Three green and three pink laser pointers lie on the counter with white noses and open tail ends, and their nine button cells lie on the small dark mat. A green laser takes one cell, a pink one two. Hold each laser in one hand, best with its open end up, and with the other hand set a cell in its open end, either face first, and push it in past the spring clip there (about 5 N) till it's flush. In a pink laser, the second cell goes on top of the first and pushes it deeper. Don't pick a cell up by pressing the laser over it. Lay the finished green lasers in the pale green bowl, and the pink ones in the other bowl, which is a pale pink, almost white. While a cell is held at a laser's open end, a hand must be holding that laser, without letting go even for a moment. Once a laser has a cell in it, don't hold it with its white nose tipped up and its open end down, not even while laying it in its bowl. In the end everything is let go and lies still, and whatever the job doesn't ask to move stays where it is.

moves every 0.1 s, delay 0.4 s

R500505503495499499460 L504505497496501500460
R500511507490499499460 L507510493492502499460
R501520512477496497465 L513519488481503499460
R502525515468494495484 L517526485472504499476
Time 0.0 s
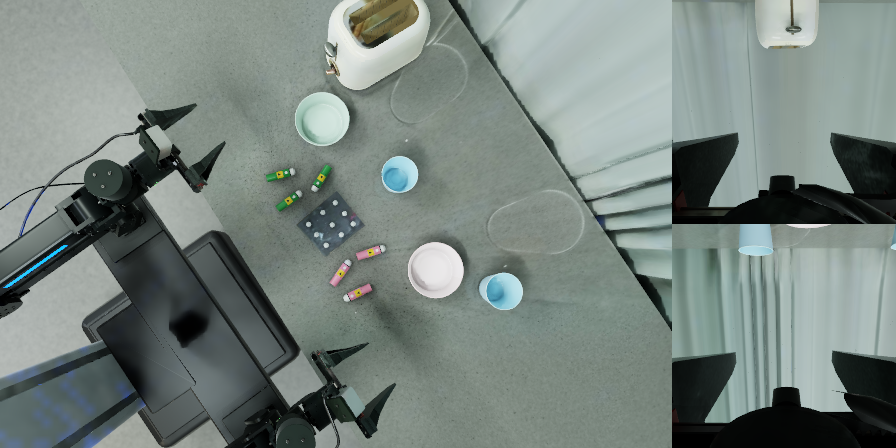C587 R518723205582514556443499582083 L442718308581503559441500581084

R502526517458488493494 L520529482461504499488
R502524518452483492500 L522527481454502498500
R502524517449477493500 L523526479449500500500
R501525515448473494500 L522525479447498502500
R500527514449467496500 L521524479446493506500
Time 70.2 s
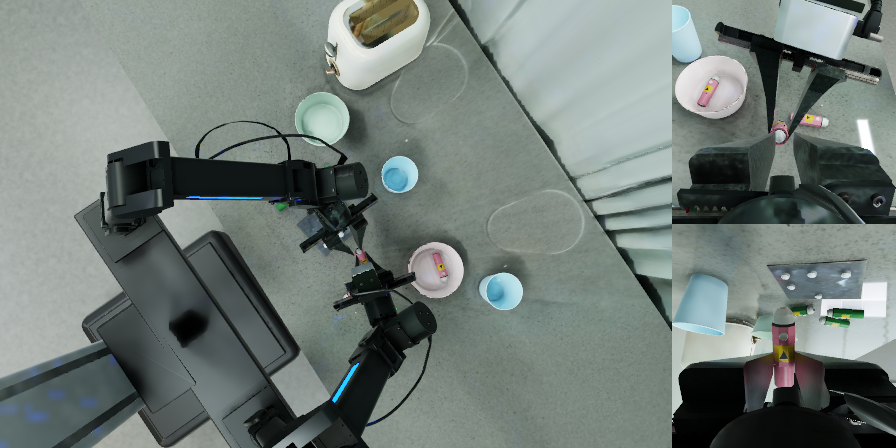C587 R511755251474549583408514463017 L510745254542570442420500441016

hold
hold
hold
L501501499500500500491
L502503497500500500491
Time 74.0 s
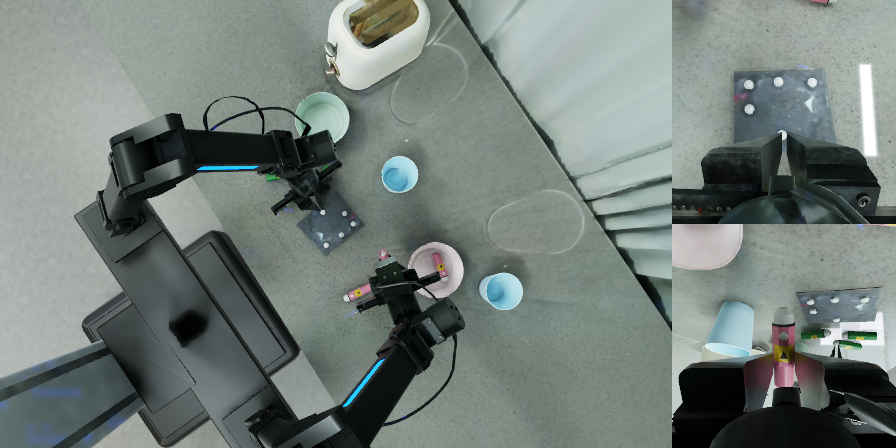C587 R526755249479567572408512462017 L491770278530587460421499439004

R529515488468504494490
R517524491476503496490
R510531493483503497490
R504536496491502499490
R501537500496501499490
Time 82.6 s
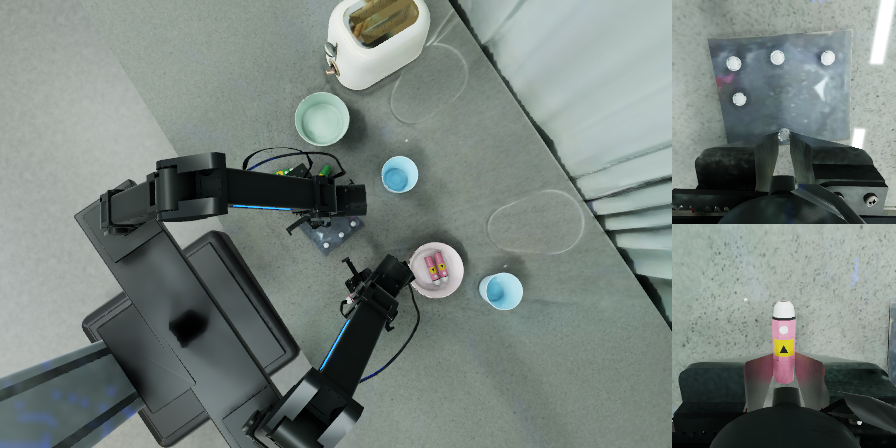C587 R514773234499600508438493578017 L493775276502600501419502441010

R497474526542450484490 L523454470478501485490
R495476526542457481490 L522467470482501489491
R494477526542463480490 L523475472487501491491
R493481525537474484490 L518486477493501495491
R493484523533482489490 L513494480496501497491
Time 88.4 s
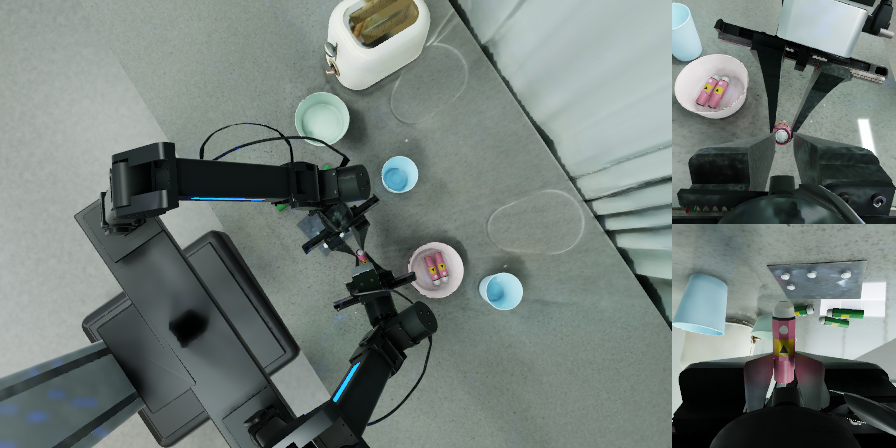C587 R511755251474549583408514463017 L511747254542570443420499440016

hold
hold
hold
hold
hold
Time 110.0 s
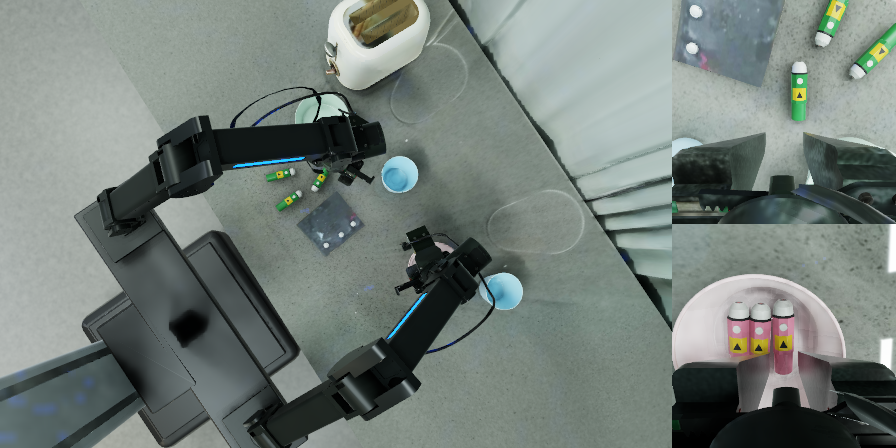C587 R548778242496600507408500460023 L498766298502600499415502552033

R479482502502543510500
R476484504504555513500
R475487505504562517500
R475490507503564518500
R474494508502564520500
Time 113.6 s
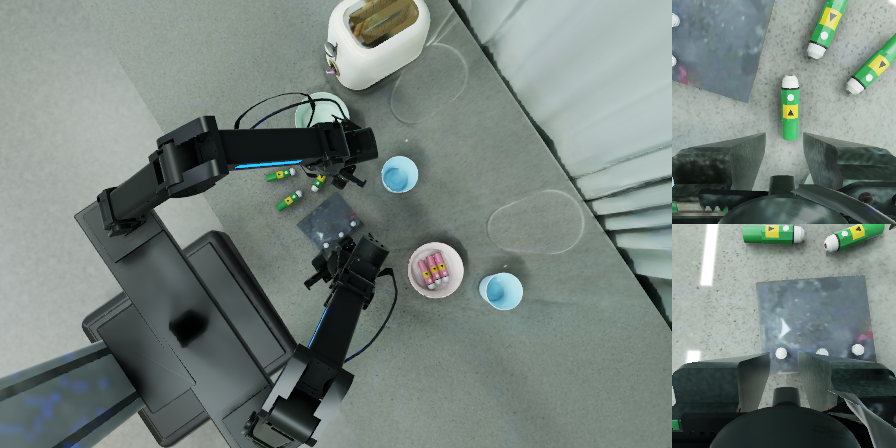C587 R495777260479593530581499559023 L493776297501600499415501552033

R502510494489501494500
R501511495495501497500
R501508497
R501504499
R500502499
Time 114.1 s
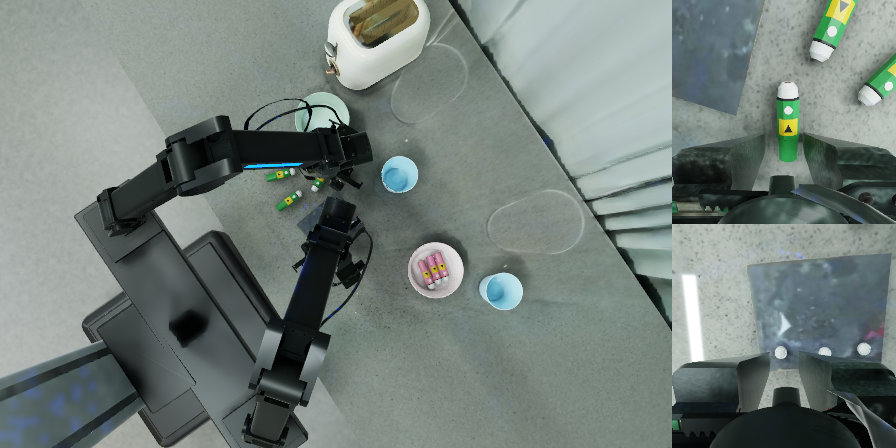C587 R494781259499600501581500558023 L494782297502600499415502552033

R500501498
R500501498
R500501498
hold
hold
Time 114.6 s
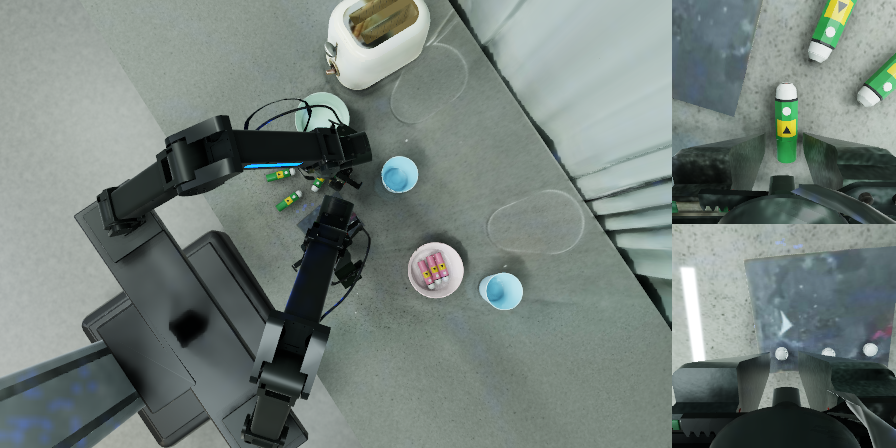C587 R495782259500600500582500558023 L493782297501600499415502552033

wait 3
R500502500
R500503500
R500504500
R500504501
R500504501
R501504502
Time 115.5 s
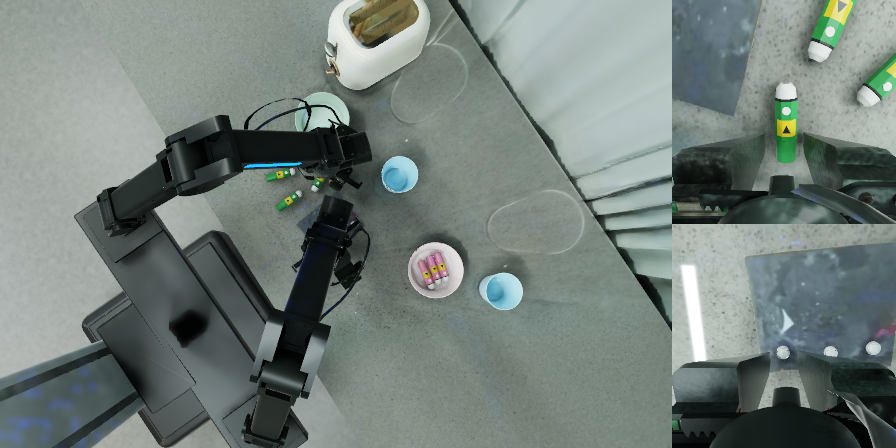C587 R495783258500600499582501558023 L493782297502600499415502552033

R501504502
R500500500
hold
hold
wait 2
R500499500
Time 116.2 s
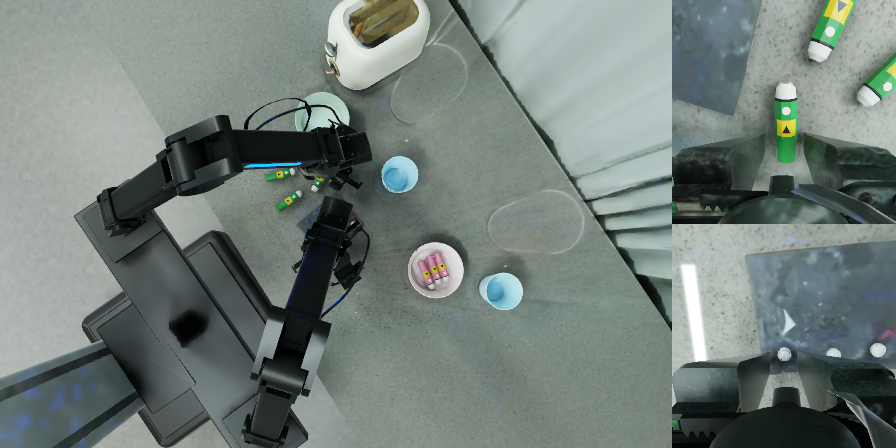C587 R495784258500600499582500558023 L493782297502600499415502552033

R500498500
R500498500
R500498500
R500498500
R500498500
R500498501
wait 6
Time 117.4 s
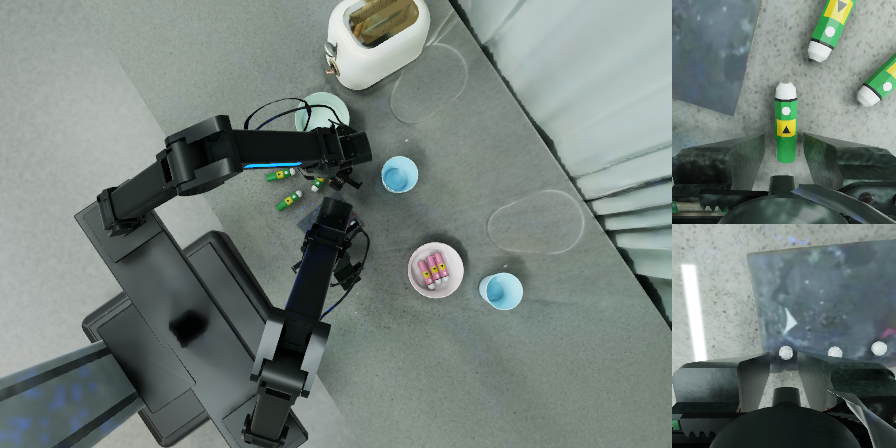C587 R495783258500600499582500558023 L493782297502600499415502552034

hold
R500499500
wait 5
R500500500499500500478 L500499500500500500466
R500500500499500500478 L501500500500500500466
R500500499499500500490 L501500500500500500480
R500501498500500500491 L501500500500500500483
R500502499500500500494 L501500500500500500483
R500502498 L501500500500500500483
R500502499
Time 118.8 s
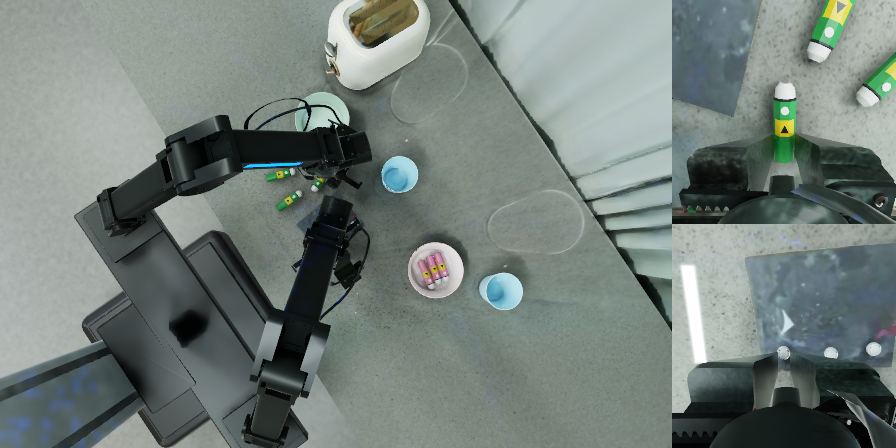C587 R495783258500600499582500558007 L493782297501600499415502552018

R500502499
R500501499
hold
L499491500
L498482499
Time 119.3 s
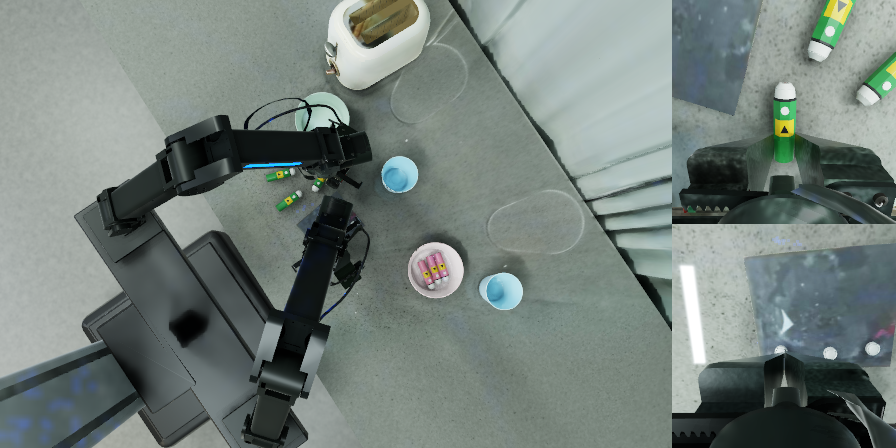C587 R495783258501600499582500558000 L493782297501600499415502552018

R500493500 L496473498499514496490
R500484501 L496469498497529492490
R500467507506500505500 L493470496494545485490
R501454517514500509500 L491471495492554478490
R501445528522500514500 L491472493494558471490
R500443533525499517500 L493472491496559466490
R498447537526499517500 L496473489501557461490
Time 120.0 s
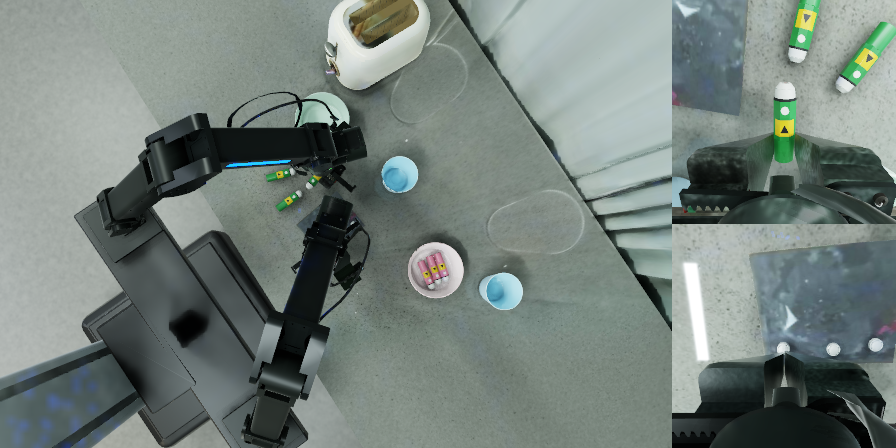C587 R494779258498600499582502558000 L490771296508599494434510575018

R495452538525498517500 L497473488503555457490
R492463536520498513500 L501476487506550455490
R491469534517499509500 L503478485508544454490
R490480527510500505500 L506482483507533459490
R491488522505500502500 L509483483504524464490
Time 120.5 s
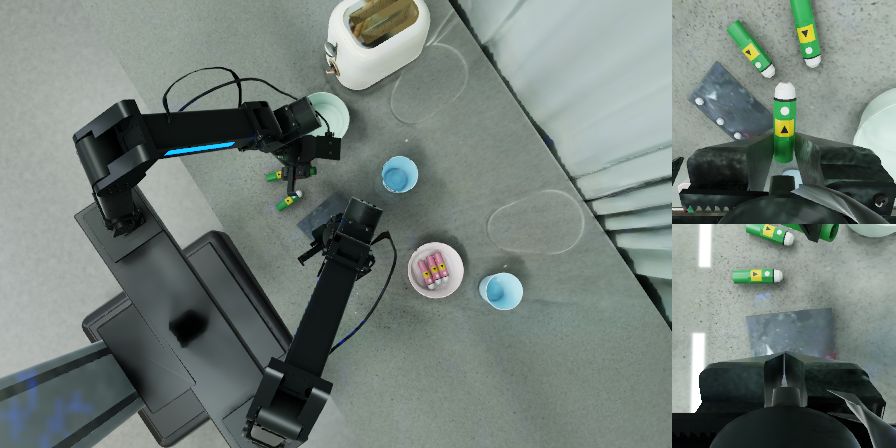C587 R495758270477593530582502557000 L482761295536588470513527595018

R495492513 L510487485500513475490
R498493507 L510490486497506484490
R501494505 L506494490496503492490
R501493505 L503494494497502495490
R501493504 L501495496497501497490
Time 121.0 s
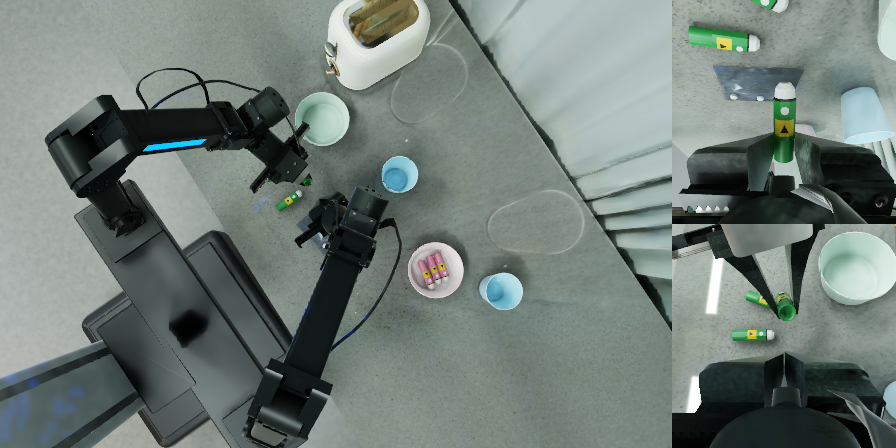C587 R491750281467584544582502558000 L482756290562561450567492574018

R501494504 L500495496498501498490
R501495503 L500496496498501498490
R500495503 L499496496498502498490
R500497502 L500496497498501498490
R500498501 L500497498
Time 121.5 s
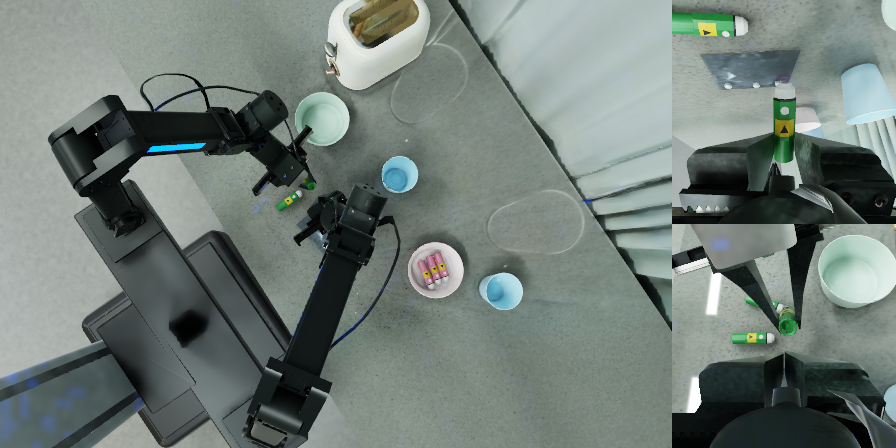C587 R491750282467583544582502557000 L484756288564557449568489573018

hold
hold
hold
hold
R504501492501500500526
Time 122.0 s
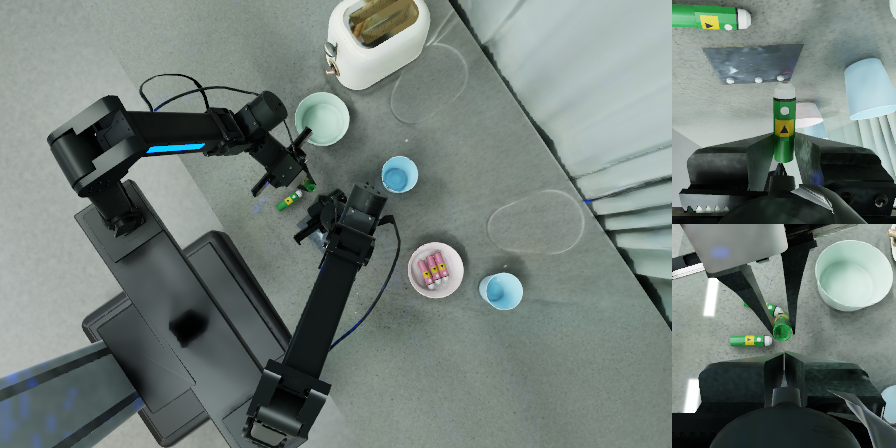C587 R491749282468583545582501557000 L484755287565555447568489572018

R509501483501500500526
R511517467500500500519
R510532456
R505546454
R502549459
R503545469503498499500
R506539477503498499500
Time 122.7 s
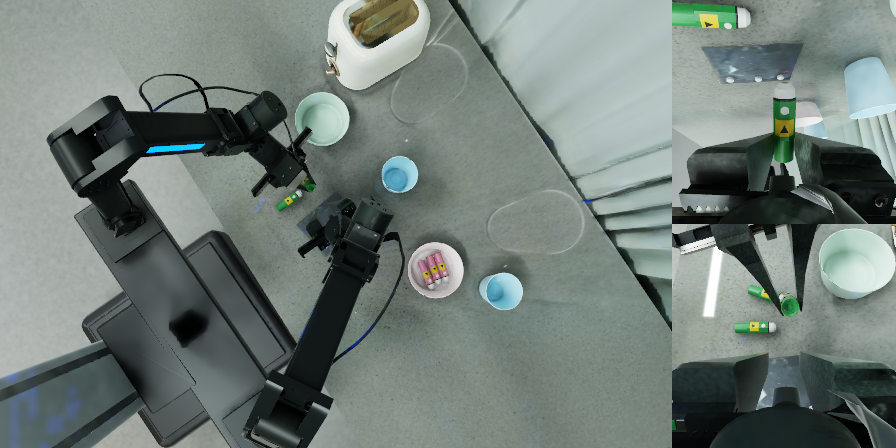C587 R494754271467583545583502556026 L484755287565555447568489572018

R505528486502499499500
R504520490
R502510496
R501505497
R499502498
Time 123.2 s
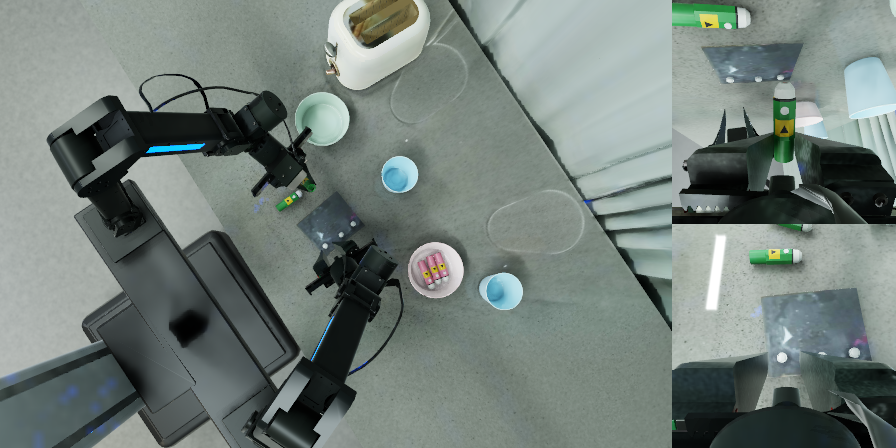C587 R496774256467582546582501557026 L484755287565555447568489572018

R499502497
R499502497
R498502497
R499502498
hold
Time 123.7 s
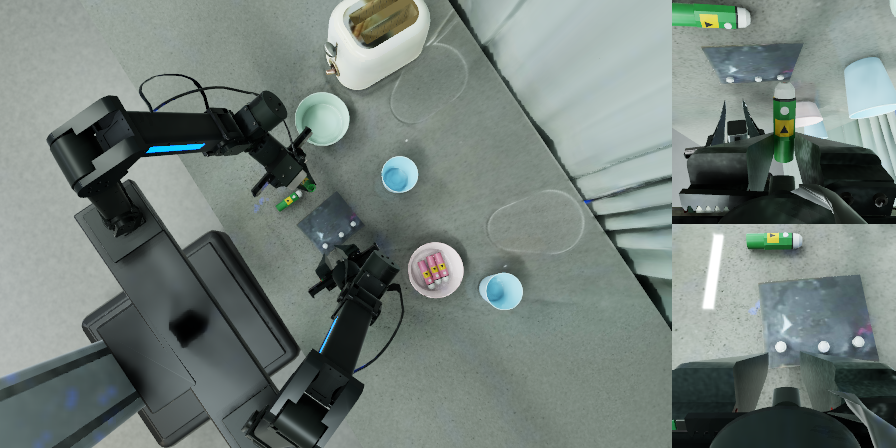C587 R496776255467582547582500557026 L484755287565555447568489572018

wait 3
R497501503496500497500
R495502507492499494500
R494504509482500487500
R496507507474501482500
R499509501472502481500
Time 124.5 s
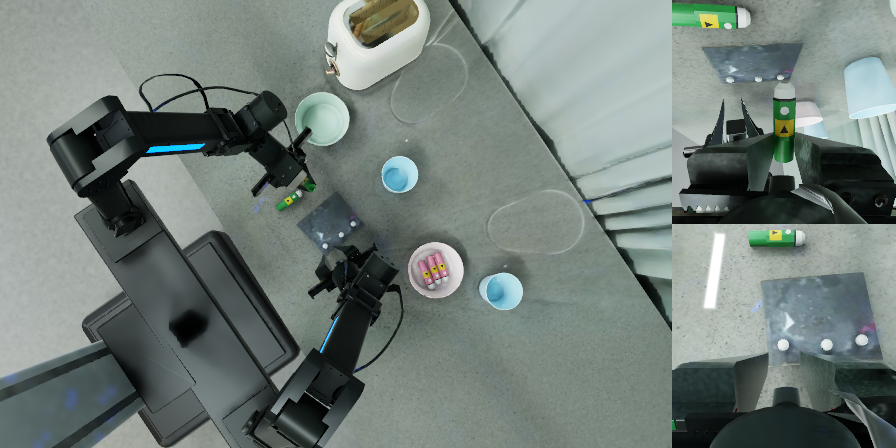C587 R496777255467583546582501557026 L484755287565555447568489572018

R502510494473503482500
R504510491478503485500
R503509492482502488500
R503510493489501493500
R502511495494501496500
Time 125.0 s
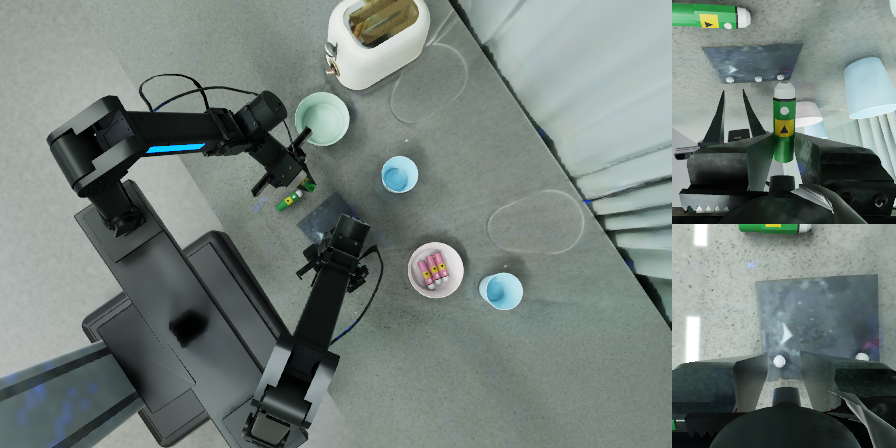C587 R494779260489598515581500559026 L484755287565555447568489572017

R502507496498501498500
R502502499
hold
R502499499
R502499499
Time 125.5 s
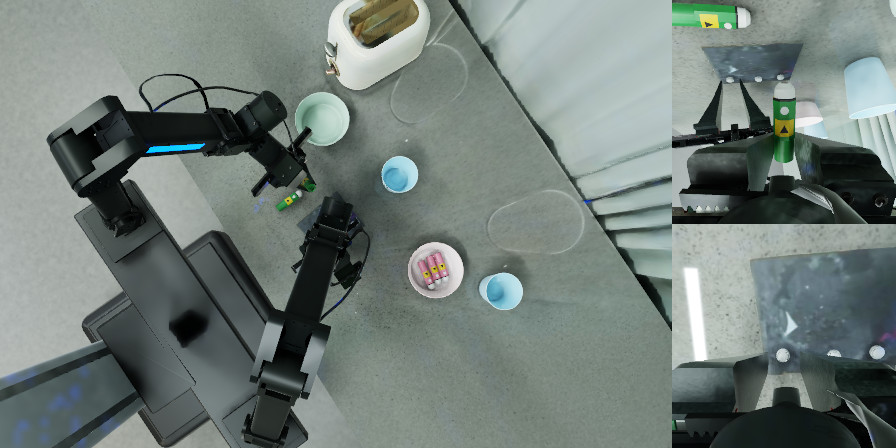C587 R494784258499600500581501558026 L484755287565555447568489572017

R502499499
hold
hold
hold
hold
hold
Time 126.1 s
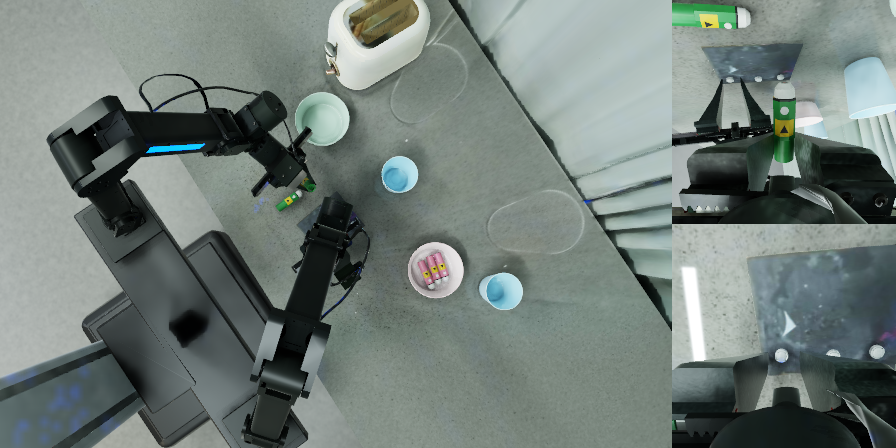C587 R494784258500600500581500558026 L484755287565555447568489572017

R500500500500500500474
R500500500500500500474
R500500500500500500487
R500500500500500500491
R500500500500500500491
R500500500500500500491
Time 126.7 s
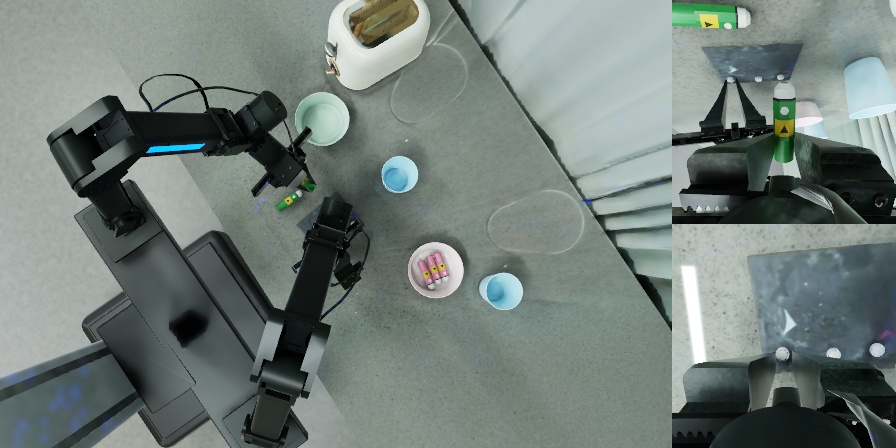C587 R494784258500600499581500558010 L484755287565555447568489572017

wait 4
R500491501
R500483502
R500468509506500505491
R500459513512500510491
R499451523520500515491
R499448529524499518491
R498452533525499518491
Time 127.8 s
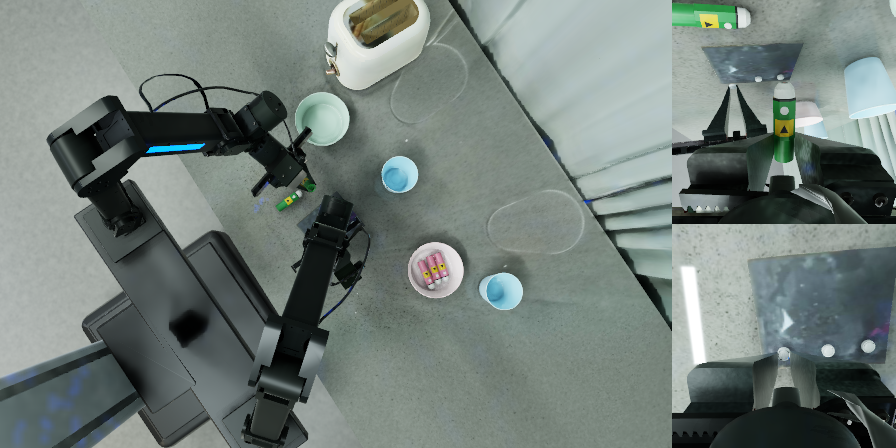C587 R494777259499600502581500558010 L484755287565555447568489572017

R495456535524498517491
R491467534519498514491
R489474533515499510491
R489486526508499506491
R490494520504500503491
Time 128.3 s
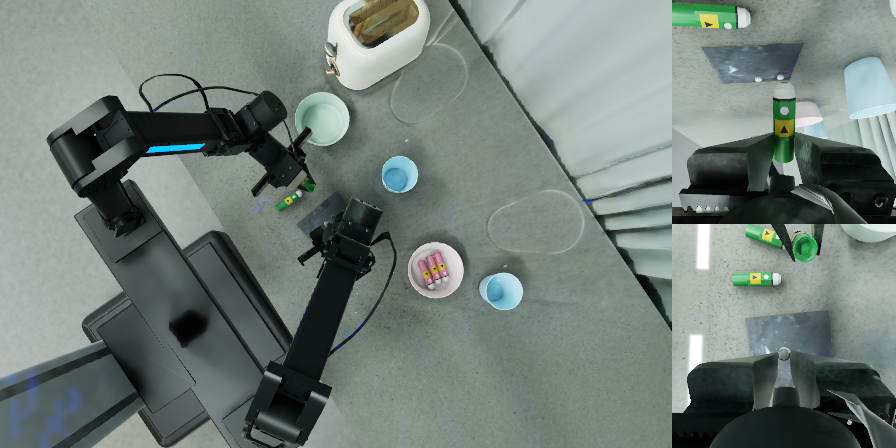C587 R495755272476591535582500557010 L484755287565555447568489572017

R494499510
R498499505
R500499504
R500500503
R501499503
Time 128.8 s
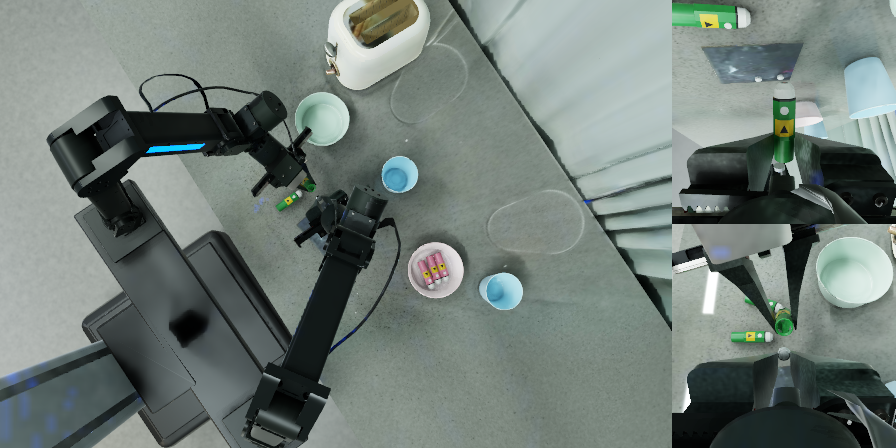C587 R491748281468583545582500557010 L484755287565555447568489572017

R501499503
R500500502
hold
hold
hold
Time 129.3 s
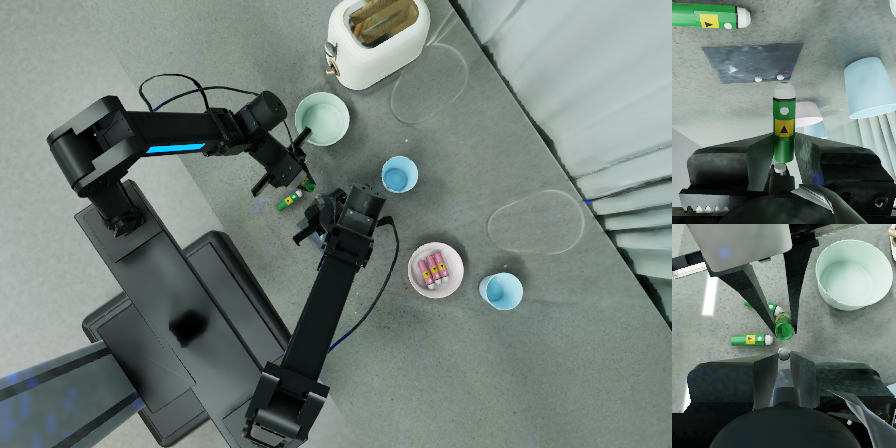C587 R491748282468583545582500557010 L484755287565555447568489572017

hold
R494500506
R489501511
R490504509
R496506504
R501507500
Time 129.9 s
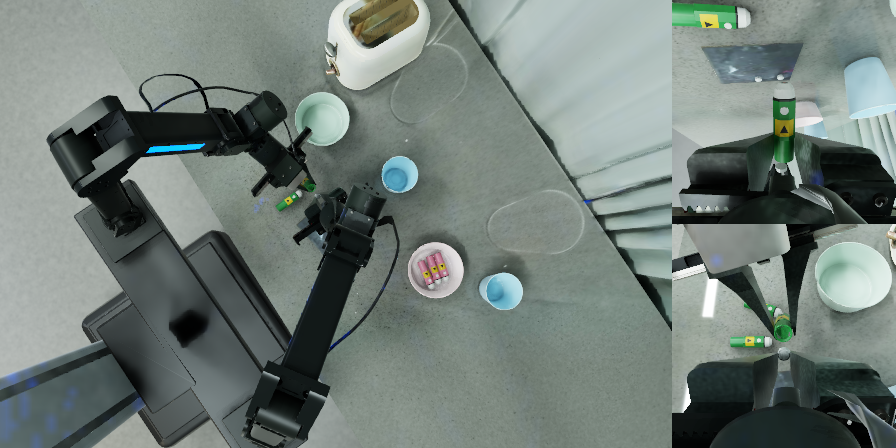C587 R491748283468583546582500557010 L484755287565555447568489572017

R500508499
R499506500
R499504501
R498502502
R497501503
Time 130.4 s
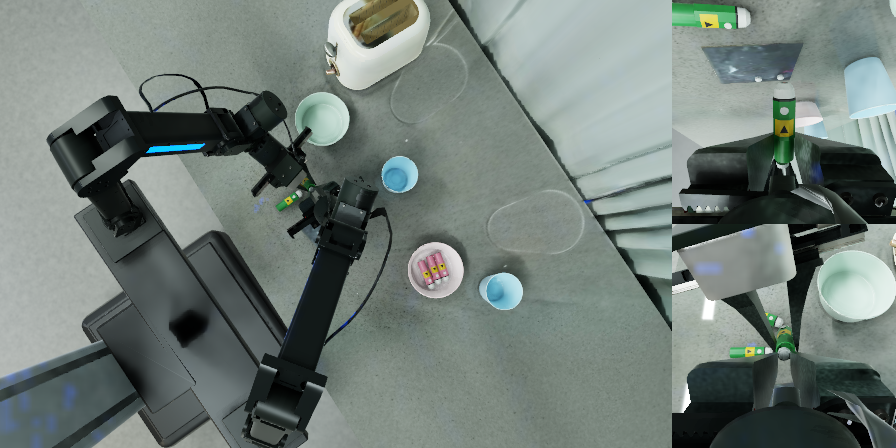C587 R488750286467582547582500558010 L484755287565555447568489572017

R496501503
R496501502
R498501501
R498501501
R497501500
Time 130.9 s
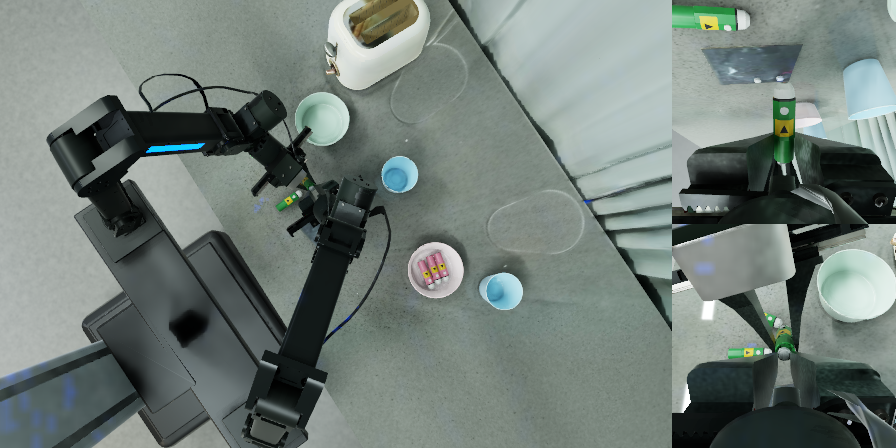C587 R487750287468582547582500557010 L484755288565555448568489573017

R497501500
R498501501
R498501500
R498501500
R498501500
R498501500
